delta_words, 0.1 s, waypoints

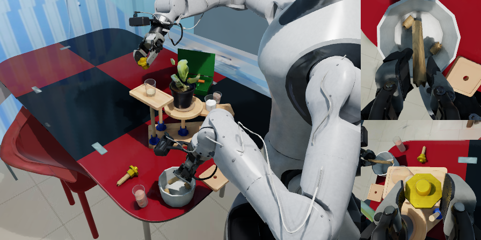R -131 499 938, -37 54 -75, -79 24 57, 45. L 9 738 627, -34 92 17, 39 -2 92, 16. Camera 851, 0 63 78, 100 0 0

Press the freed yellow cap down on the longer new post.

R right 25 down 56 away 59 tipnear 3 ccw 7 tipleft 12 close 45 L left 5 down 29 away 4 tipnear 2 cw 1 tipright 2 close 16
